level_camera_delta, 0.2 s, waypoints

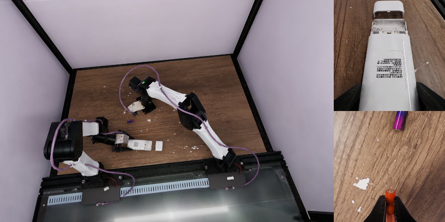R -144 869 469, -18 98 -5, -56 -6 82, 9. L -216 906 289, 83 56 -5, -7 1 -100, 53. Camera 921, -2 88 48, 100 2 0

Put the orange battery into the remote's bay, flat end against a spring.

R503462451493469507493 L498504498499500503459
